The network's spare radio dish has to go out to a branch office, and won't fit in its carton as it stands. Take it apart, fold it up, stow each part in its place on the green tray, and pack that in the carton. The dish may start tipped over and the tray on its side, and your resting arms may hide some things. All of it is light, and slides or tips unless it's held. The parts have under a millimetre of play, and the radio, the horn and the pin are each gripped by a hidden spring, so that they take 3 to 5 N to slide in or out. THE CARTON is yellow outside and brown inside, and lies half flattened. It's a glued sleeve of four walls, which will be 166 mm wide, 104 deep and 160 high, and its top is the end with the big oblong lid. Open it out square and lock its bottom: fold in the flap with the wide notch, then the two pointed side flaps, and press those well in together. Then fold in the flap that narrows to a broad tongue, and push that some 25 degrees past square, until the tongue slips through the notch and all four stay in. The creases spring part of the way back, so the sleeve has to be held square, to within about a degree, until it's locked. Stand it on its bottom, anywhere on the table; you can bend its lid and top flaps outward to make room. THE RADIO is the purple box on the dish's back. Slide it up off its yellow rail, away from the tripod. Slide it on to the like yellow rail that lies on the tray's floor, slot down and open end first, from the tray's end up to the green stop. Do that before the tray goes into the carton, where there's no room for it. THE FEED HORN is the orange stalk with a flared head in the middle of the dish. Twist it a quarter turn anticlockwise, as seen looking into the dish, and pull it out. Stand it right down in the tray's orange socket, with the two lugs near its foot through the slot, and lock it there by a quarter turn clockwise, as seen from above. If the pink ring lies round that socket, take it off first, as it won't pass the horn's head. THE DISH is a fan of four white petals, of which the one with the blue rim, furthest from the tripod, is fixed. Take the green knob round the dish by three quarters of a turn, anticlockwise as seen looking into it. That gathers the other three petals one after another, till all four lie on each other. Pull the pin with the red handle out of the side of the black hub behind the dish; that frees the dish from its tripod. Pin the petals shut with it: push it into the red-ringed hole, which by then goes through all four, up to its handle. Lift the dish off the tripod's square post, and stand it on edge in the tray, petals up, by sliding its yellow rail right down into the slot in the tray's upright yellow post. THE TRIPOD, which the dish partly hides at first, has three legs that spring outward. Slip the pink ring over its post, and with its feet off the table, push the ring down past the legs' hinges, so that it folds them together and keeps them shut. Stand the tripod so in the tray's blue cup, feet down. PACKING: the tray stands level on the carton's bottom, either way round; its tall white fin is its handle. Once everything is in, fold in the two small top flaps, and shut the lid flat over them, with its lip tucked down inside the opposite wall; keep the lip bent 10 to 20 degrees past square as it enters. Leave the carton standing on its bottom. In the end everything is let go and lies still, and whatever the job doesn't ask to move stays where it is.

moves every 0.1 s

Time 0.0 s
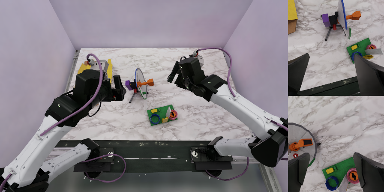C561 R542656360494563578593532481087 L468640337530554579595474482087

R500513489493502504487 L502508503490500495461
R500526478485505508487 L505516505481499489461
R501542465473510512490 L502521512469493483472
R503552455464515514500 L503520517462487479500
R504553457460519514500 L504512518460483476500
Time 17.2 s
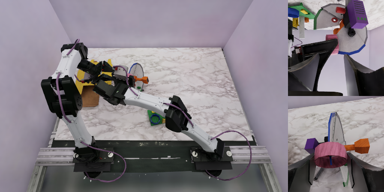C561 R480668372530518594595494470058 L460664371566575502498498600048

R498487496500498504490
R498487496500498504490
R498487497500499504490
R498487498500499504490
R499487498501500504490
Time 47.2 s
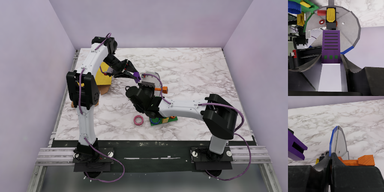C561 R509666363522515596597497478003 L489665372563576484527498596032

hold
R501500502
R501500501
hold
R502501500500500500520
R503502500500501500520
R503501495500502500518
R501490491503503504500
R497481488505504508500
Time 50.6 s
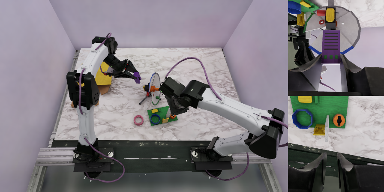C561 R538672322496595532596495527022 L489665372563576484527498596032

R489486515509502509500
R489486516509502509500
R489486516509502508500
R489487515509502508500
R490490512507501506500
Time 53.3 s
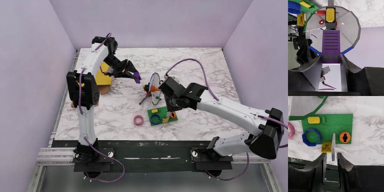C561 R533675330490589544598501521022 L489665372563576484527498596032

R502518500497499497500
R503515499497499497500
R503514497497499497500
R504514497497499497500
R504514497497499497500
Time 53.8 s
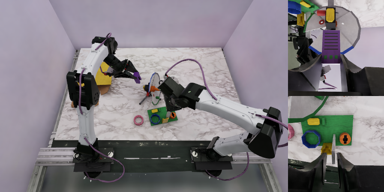C561 R533677331490589544598501520022 L489665372563576484527498596032

R503513497497499497500
R502508497
R499503498
hold
hold
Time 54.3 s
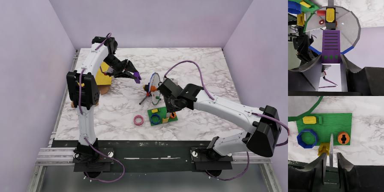C561 R534679330492590542598498521022 L489665372563576484527498596032

R499500499500499501478
R500500499500499501478
R500500499500500501486
R500499499500500501495
R500499499500500501495
R500499499500500501495
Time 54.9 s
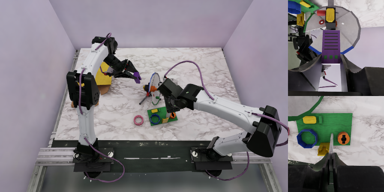C561 R534679330492590542598499521006 L489665372563576484527498596032

hold
hold
hold
hold
R505495494499503499495 L495501494511509497490
R511490489499506498495 L490503489522518495490
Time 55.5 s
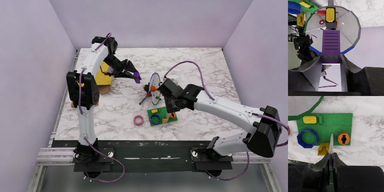C561 R534679330492591542598499521006 L489665371563576484530495595032

R520489478499510499495 L485506478532527493490
R528488470500514499495 L480507473538533491490
R534492462501515500495 L481510472541535490490
R539496459501516499495 L482512475543536490490
R537500465501516497495 L487514476543536489490
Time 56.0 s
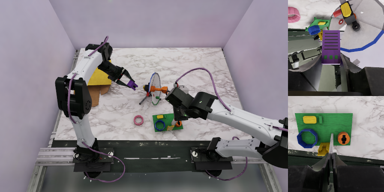C561 R542677317493591541599503510006 L482666359565576491558459570032

R533502472501516496495 L490513477543536489490
R525504483502514496495 L495513478543537488490
R520508490502511495495 L499512479543536488490
R515510497503509496495 L502513481543536488490
R511511503503507496495 L506514481543536488490
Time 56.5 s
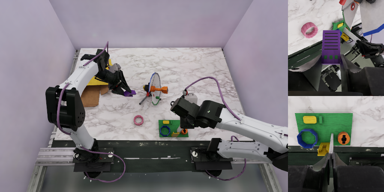C561 R548679310497592540600503500006 L479669348570572497571432518032

R509508504503505496495 L510514483544536488490
R508508505502504495495 L513514484544535488490
R508508504502503494495 L516514486545534488490
R508508504502503494495 L519514488546533487490
R508508504502503494495 L524514490546533487490
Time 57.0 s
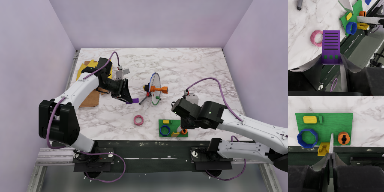C561 R548679310496591541600505499006 L483673338576565501559431458032

R508508504502503494495 L527513492547532487490
R508508504502503494495 L532513495548531487490
R508508504502503494495 L535512497549530486490
R508508504502503494495 L540513496547529486490
R508508504502503494495 L543514495546527486490
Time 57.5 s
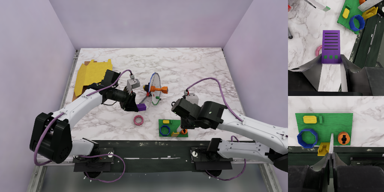C561 R548679310496591541600505499006 L493678331584555501529458414032

R508508504502503494495 L546519491541525487490
R508508504502503494495 L546522489537523488490
R508508504502503494495 L543526493532519489490
R508508504502503494495 L540530498528516491490
R508508504502502494495 L531534505521509493490
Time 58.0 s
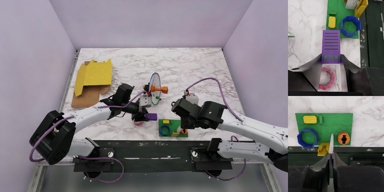C561 R548679310496591541600505498006 L508688322588546493499487401032

R508508504502502494495 L524535510516505495490
R508508504502502494495 L516529512512501495490
R508508504502502494495 L513524512510500495490
R508508504502502494495 L509516509509500496490
R508508504502502494495 L507511507507500497490
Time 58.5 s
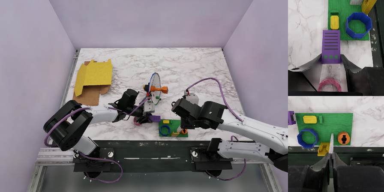C561 R548679310496591541600505498006 L512697323589545494496495400032

R508509504502502494495 L504507505506500498490
R508508504502502494495 L503507504504500498490
R507508504502502494495 L501509502503500499490
R507508504502502494495 L501509502503500499490
R507508504502502494495 L500508501
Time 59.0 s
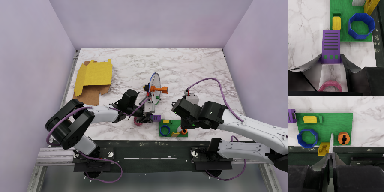C561 R548679309496591541600505498006 L513698324590544495496497400032

R508509504502503494495 L501504502
R508508504502503494495 L502499502503500499490
R508508505502503494495 L502498502
R508508504502503494495
R507508504502502494495
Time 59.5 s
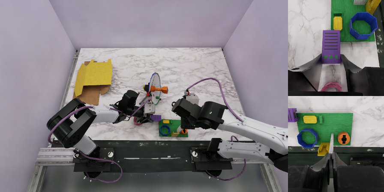C561 R548679309496591541600505498006 L514698324590543496496500400032

R507508504502502494495
R508508504502502494495
R506507503502502494495 L500501497
R505505502502502494495 L500502495
R505503501502502494495 L501503494
R504502501501502494495 L502502495
R505502502501503494495 L502499498
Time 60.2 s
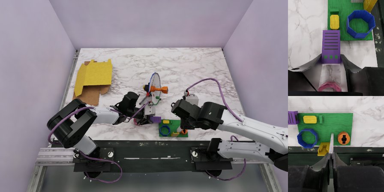C561 R548679309497591542600504499006 L513700323590544495495500400032

R505501502501503494495 L502498500
R505501502501503495495 L501498500
R505501502501502495495
R506501502501502495495
R506501502501502495495
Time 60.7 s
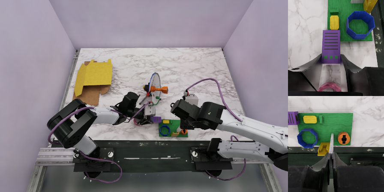C561 R548679309497591542600504498006 L514700323590544496495500400032

R506501502501502495495
R506501502501502495495
R506501502501502495495
R506501502501502495495 L502500498
R506501502501502495495 L504501497
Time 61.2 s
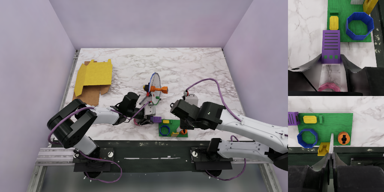C561 R548679309497591542600504498006 L514699322590544496496499400032

R506501502501501495495 L505501496
R506501502501501495495 L503501498
R506501502501501495495 L501502500
R506501502501501495495 L500502501
R506501502501501495495 L499502501
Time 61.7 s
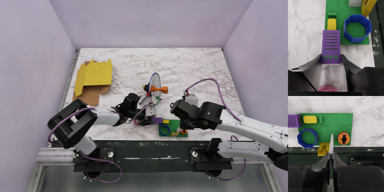C561 R548679309498591542600504497006 L515699321590543496496500400032

R506501502501501495495 L499502501
R506501502501501495495 L499503500
R506501502501501495495 L499503500
R506501502501501495495 L499502500
R506501502501501495495 L500502501
R506501502501501495495
R506501502501501495495
R506501502501501495495
R506501502501501495495
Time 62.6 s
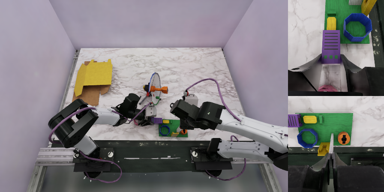C561 R548679309498591542600504498006 L515700321590544496496499400032

R506501502501501495495
R506501502501501495495
R506501502501501495495
R506501502501501495495
R507501502501501495495
R506501502501501495495
R506501502501501495495 L500502503
R506501502501501495495 L500505504
R506501502501501495495 L504505503
R506501502501501495495 L509503501
R506501502501501495495 L511502500
R507501502501502496495 L512501500
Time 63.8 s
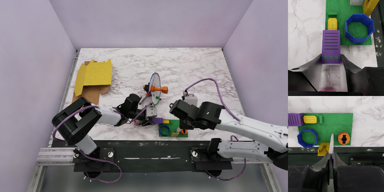C561 R548679309498591542600503498006 L516701322590543496495500400032

R507500502501502496495 L517501500
R507500502501502496495 L520500499
R504500501 L525499499
R502499502 L527498499
R499499502 L522497499
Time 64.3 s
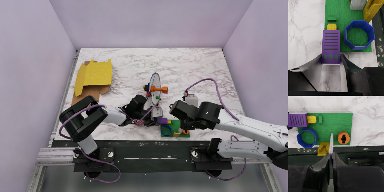C561 R550679309502591542600499497006 L523702321590544496495500400032

R499499502 L519497500
R499499502 L516497499
R499499502 L518497499
R498499502 L518497499
R497499503 L518497498
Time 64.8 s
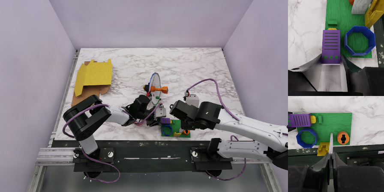C561 R551679309504591542600498494006 L527702322590544497496500400032

R496499503 L518497498
R495499503501498502494 L519496498
R494499503501497502494 L520496498
R493499502501497502494 L518496497
R492499502500497503494 L516496497
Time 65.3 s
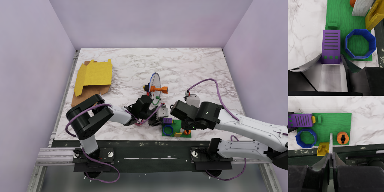C561 R552679309506591542600496494006 L529703322589545497496500400032

R491499502500497504494 L514496497
R491499503500497504494 L513496497
R490499502500497504494 L512496497
R490499502500497504494 L512496497
R490499502500497504494 L512496497
R490499502500497504494 L512496497
R490499502500497504494 L512496497
R490499502500497504494 L516496497
R490499502500497504494 L519496496
R490499502500497504494 L522496496
R488499502500497505494 L520496496
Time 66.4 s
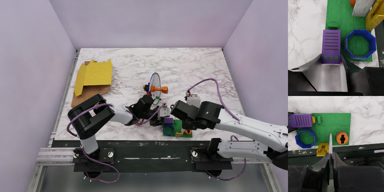C561 R553679309508590542600494493007 L531703322589545497496500400032

R486500502500496506494 L521495496
R485500502500496506494 L521495496
R484500502500496507494 L523495495
R482500502500497507494 L521495495
R480500502500497509494 L519495495
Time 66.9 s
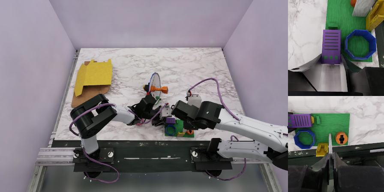C561 R555679309511590542599491493007 L533703322589545497496500400032

R478500502500497509494 L517495495
R477500502500497510494 L516495495
R477500502500497510494 L516495495
R477500502500497510494 L515495495
R477500502500496510494 L515495495
R477500502500496510494 L515495495
R477500502500496510494 L515495495
R477500502500497510494 L519495495
R477500502500497510494 L522495495
R477500502500497510494 L525495494
R475501502500496511494 L523495494
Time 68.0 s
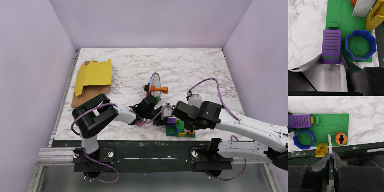C561 R557679309513589543599488493007 L535703322589545497496500400032

R473501502499496512493 L523494494
R471501502499496513493 L524494494
R470501502499496513493 L526494493
R469501503499496514493 L524494493499501497490
R467501503499496515493 L521494493500501497490
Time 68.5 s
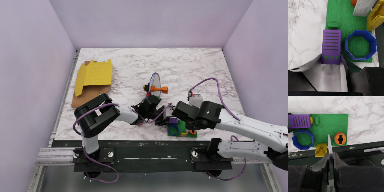C561 R558679309516589543599486493008 L537703322589545496496500400032

R466501503499496515493 L520494493500501497490
R465502503499497515493 L519494493500501497490
R465501503499497515493 L519494494500501497490
R465501503499497515493 L519494493500501497490
R465501503499496515493 L519494494500501497490
R465501503499496515493 L519494494500501497490
R465501503499496515493 L523494493500501497490
R465501503499497515493 L526494493500501497490
R465501503499497515493 L525494493500501497490
R464502503499497516493 L523493493500501497490
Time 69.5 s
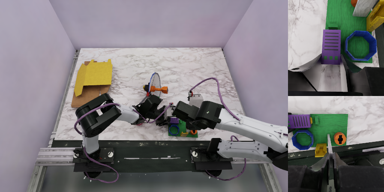C561 R559678309517589543599484493008 L539703322589545496496499400032

R462502503499496517493 L521493492500501497490
R462502503499496517493 L520493493500501497490
R462502503499496517493 L520493492500501497490
R462502503499497517493 L520493493500501497490
R462502503499497517493 L520493493500501497490
R462502503499497517493 L520493492500501497490
R462502503499496517493 L520493492500501497490
R462502503499496517493 L520493492500501497490
R462502503499496517493 L520494492500501497490
R462502503499497517493 L520493492500501497490
R462502503499497517493 L520493493500501497490
R462502503499497517493 L513494495500501498490
R462502503499496517493 L506495496500500499490
R462501503499496517493 L497496498501500500490
R462501503499496517493 L488496499501499501490
R462501503499497517493 L488496499
R462500503499497517493 L482497500501499502490
R466500502499497516493 L481497500502499503490
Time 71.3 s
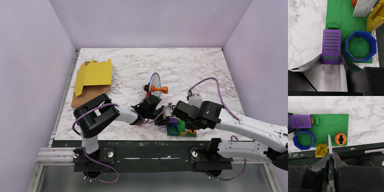C561 R557679310514589544599487494007 L536703322589546498498499400032

R468499501498497514493 L480498500502499503490
R471499500498497513493 L482498500502500503490
R476498499498498511494 L484498500502500503490
R480498498498498510494 L485498500
R482498498498498509494 L485498500
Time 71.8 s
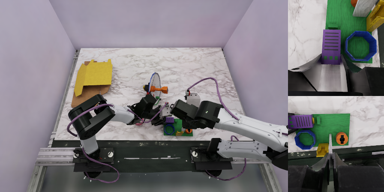C561 R553679311509590544600493494007 L532703323588548499499500400032

R484497497498498508494 L485499500
R486497497498498507494 L487499499
R489498497498498506494 L490499498
R492499497499498504494 L493499498
R493499498499498503494 L494498499
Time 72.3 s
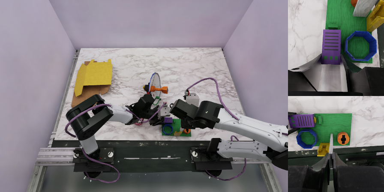C561 R551679310505590543600497495006 L530703323588548499499500400032

R494499498500498503494 L494498499
R494499499500498503494 L494498499
R495499499 L495498499
R497499499 L498499500
hold
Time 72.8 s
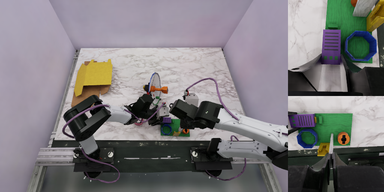C561 R550679310503590543600499495006 L528702323587549499499500400032

hold
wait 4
R503504497498499498495
R505507495497500497495
R508511492495500495495
R511514489493500493495
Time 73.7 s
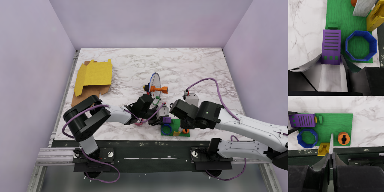C561 R550679310502590543600500495006 L528702322587549499498501400032

R513516488492500492495 L503499499
R515518486491500491495 L507498499500501499490
R515517487491500491495 L510496499501503498490
R515516487492500491495 L513494499500503497490
R515516487492500491495 L513494499501503497490
R515516487492500491495 L516493499501504496490
R515516487492500491495 L519492499501505496490
R515516487492500491495 L520492499501505495490
R514516488492500492495 L522491498501506495490
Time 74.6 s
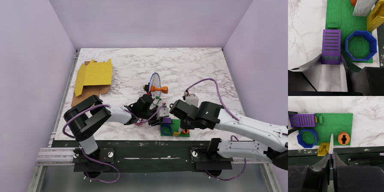C561 R550680310502591542600500496006 L528703322587550498498501400032

R513516488492500492495 L523490498501506494490
R513516488492500492495 L522490498501506495490
R513516488492500492495 L519490498500505495490
R513516488492500492495 L515490498500504495490
R513516488492500492495 L515490498499504495490
R513516488492500492495 L515490498499504495490
R513516488492500492495 L515490498499504495490
R513516488492500492495 L514490498499503495490
R513516488492500492495 L514490498499503495490
R509512492495500494495 L508495500500502497490
R505507496497500496495 L502500502500501499490
R503504497498500498495 L502500502
R502501499500500499495 L501500501
R502502498499500499515 L502500501500500499514
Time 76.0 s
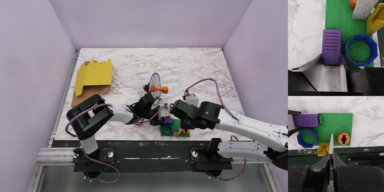C561 R550680310502591542600500496006 L530703322587549497495502400032

R503502498499500498515 L502500501500500499508
R503502498499500498513 L501501500499501500507
R505501502 L498505497497501501500
R509501503501502496500 L488501494496502503500
R511501503501503495500 L478496493495502504500
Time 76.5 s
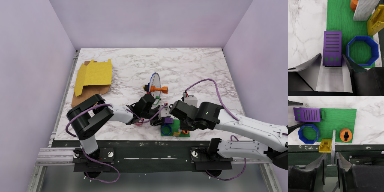C561 R549680308500592539600501498020 L530702323588548497494504400039

R513493499501504495500 L467489491493502505500
R513485495501504494500 L458482488492502505500
R509476493501503495500 L451479483485500507511
R503468493502501498500 L446482477478498510511
R498470497500496500526 L444479476466491513508
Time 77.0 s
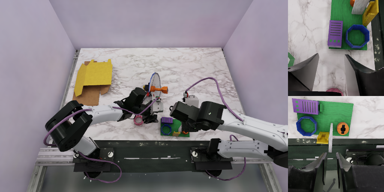C561 R549674304501593537600499501023 L518691324587550497498499400050

R496475498496490500526 L444474476456484515500
R492480508491477503520 L454467481450479514500
R486481517488465507500 L463462485447475513500
R485485533490457513500 L470465484446473512500
R479487543495451519500 L473469483444472512500
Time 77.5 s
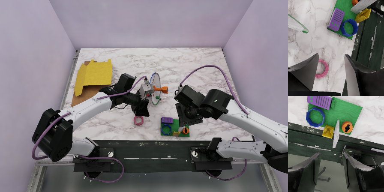C561 R547668309486596522596508527045 L505677327582558498526460412050

R478491550503450524500 L476472484444471511500
R477491554510450527500 L479472486444471511500
R479492557518453528500 L482475488444470510500
R481493558524456528500 L484475490444470510500
R484496558528462525500 L486476492444469509500
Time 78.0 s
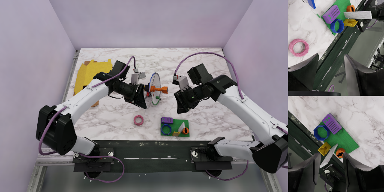C561 R544668327451586514567526569045 L499667330577564495556430456050

R488501556529467523500 L488475494445469509500
R491506554529472519500 L490476497445468508500
R493507554529475518500 L491476499446468508500
R491505555529478516500 L492478502446467507500
R490502556529481515500 L493480505446467507500
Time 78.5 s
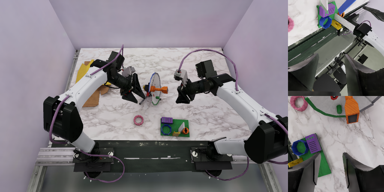C561 R544673344431570519539514591045 L496661336574567491568428516050

R490498549524486511500 L494483509446466506500
R491495542518490509500 L495485513446466506500
R493493528512494506500 L496490518447466505500
R496491520508497505500 L497494522447466505500
R498488516507499504500 L499504529449467504500
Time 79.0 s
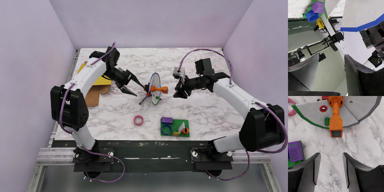C561 R541675353424562520528504596045 L494660347573567487555454569050

R499487514506500504500 L501512534451468503500
R499488513505500503500 L505527538457472502500
R500488512505501503500 L508537539462476502500
R500490511504501503500 L512540535470483501500
R500495507 L514538532477487500500
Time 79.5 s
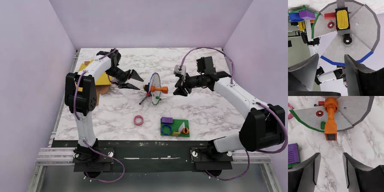C561 R541673356423559523528500596045 L495675363573566482534487593050

R500498503 L513527522484491498500
L512517515488494498500
L509504505490496497500
L507497500490497497500
L505494495490497497500
